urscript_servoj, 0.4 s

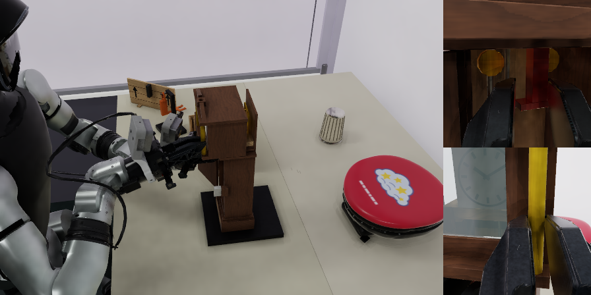R joints -41 -36 45 -40 41 18 -63, 323 -32 252, 96 17 24, 18 -98 0, 8. L joints -30 23 -38 -1 -23 -14 22, 369 19 189, 87 -38 32, -40 -92 0, 16. Camera 280 -577 679, 12 77 -63, 99 -16 -1
servoj([-0.7095, -0.6328, 0.7917, -0.6962, 0.7205, 0.3197, -1.1059]) # right
rq_move(229) # right
servoj([-0.5246, 0.4048, -0.6688, -0.0171, -0.4086, -0.2443, 0.3812]) # left
rq_move(204) # left

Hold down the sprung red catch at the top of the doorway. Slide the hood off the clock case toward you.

servoj([-0.6988, -0.6315, 0.8090, -0.7374, 0.7090, 0.3412, -1.1406]) # right
rq_move(255) # right
servoj([-0.5238, 0.4131, -0.6720, -0.0244, -0.4195, -0.2244, 0.3748]) # left
rq_move(207) # left
